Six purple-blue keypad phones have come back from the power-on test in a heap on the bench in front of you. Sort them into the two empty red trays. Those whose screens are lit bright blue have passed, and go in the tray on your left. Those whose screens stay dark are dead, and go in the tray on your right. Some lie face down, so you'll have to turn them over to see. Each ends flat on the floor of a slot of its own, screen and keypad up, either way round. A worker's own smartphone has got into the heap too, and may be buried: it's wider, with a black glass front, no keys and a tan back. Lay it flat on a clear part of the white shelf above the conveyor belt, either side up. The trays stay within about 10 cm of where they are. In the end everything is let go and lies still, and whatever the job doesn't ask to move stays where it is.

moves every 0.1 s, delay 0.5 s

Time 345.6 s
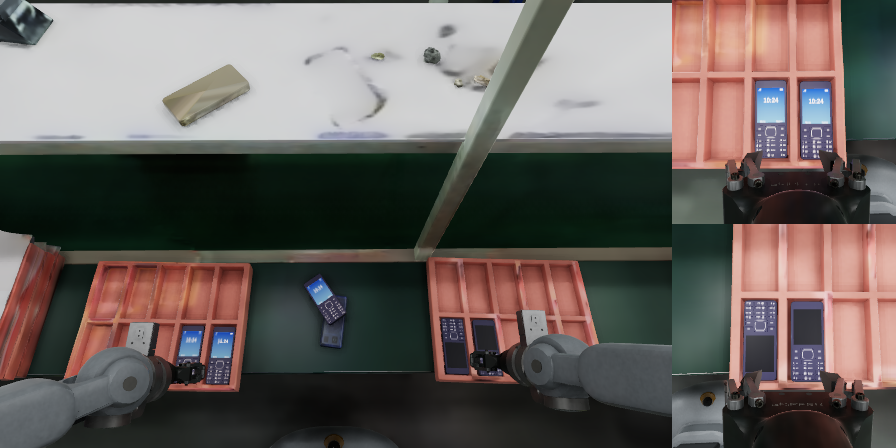C562 R589732285495598517600507494070e615575252 L424730281499599517600500502070e368593228

L488493547508497508500e512497533
L495493552509497508500e514501538
L506495555510498506500e516505543
L518497555510498504500e518511545
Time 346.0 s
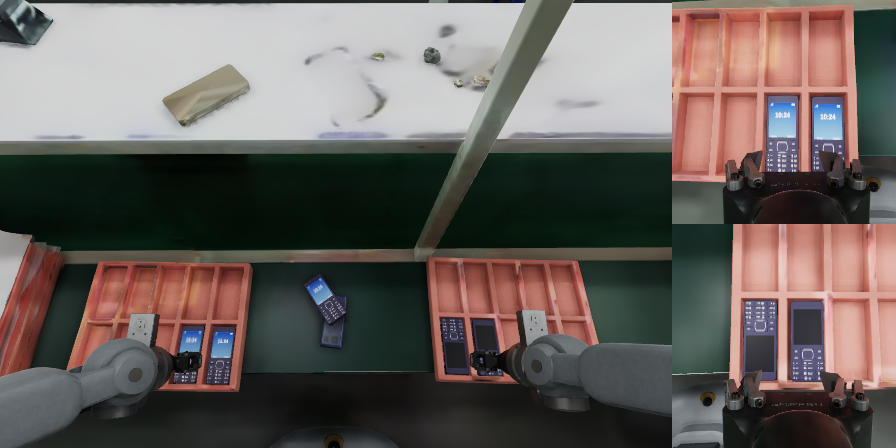C562 R589732285495598517600507494070e615575252 L418729293490596524599509506070e371592236

L530500552509497502500e520518547
L543504548508496499500e522525548
L554509541507495496500e523531546
L563513533506494493500e524538543
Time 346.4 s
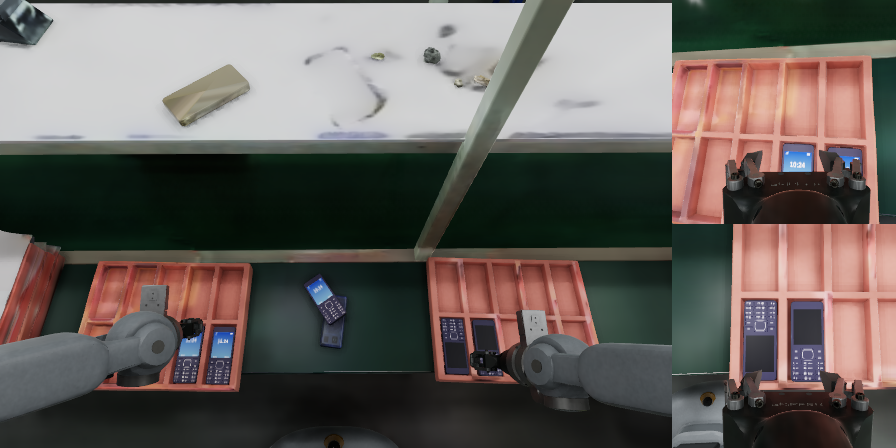C562 R589732285495598517600507494070e615575252 L419726313480591536598517512070e378594252

L569517523504493491500e525543539
L572519513501491489500e526548534
L573520504499490488500e525551528
L570520496497489487500e525552522
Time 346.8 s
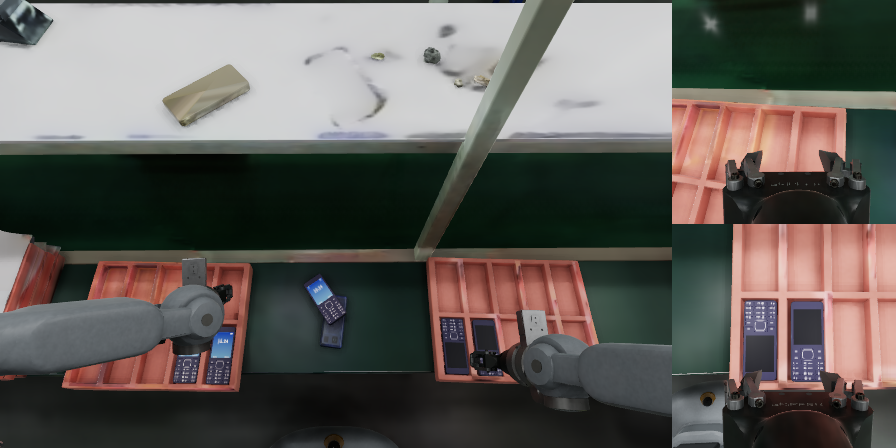C562 R589732285495598517600507494070e615575252 L438729330480587544597513520070e387604269

L566520489495488487500e524550516
L559517485494487488500e522548511
L553514483493488489500e520544506
L544512483493489490500e517538502
